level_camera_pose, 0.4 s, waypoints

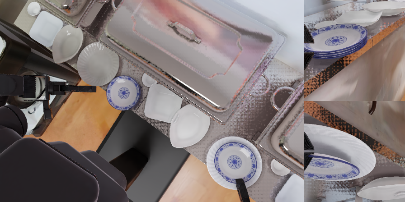R 183 817 -261, -15 53 83, -9 -85 53, 4. L -404 796 100, 87 50 1, -50 86 7, 15. Camera 862, -18 98 6, 98 18 0
R546704185485553583491415553004 L399699275587550501450586507015

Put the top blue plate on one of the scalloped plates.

R546705184485554583491416553000 L399699275586550501450586507016
